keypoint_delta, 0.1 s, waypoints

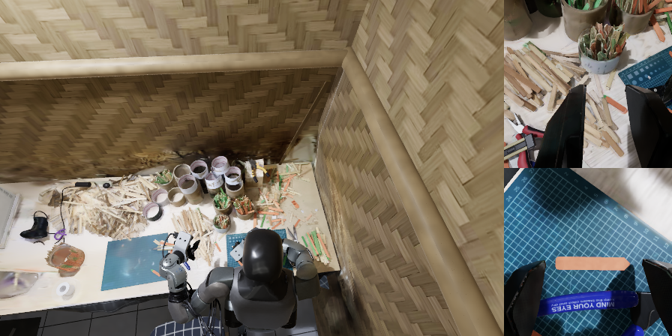R -52 1182 258, -41 83 -38, -68 0 74, 66. L -223 1000 290, 36 59 72, 91 -4 -42, 26. Camera 1208, 1 84 54, 100 -1 0

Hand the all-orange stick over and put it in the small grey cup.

R501505498504499495498500502 L501500500498501500498500499
